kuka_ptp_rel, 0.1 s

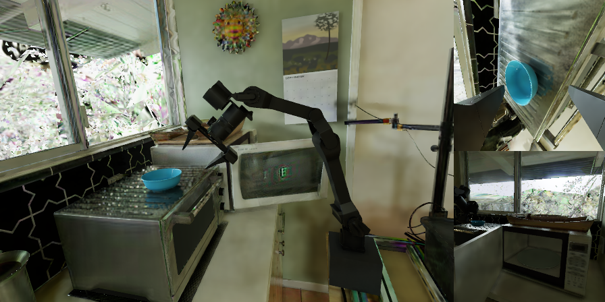R joints 20 107 127 -63 0 87, 451 169 333, 68 25 -69, -62 -29 -73, 86. Camera 103 754 499, 38 -90 -22, -92 -37 -7

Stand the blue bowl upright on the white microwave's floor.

PTP_REL {A1 0.77, A2 0.69, A3 0.60, A4 0.19, A5 0.17, A6 0.76}
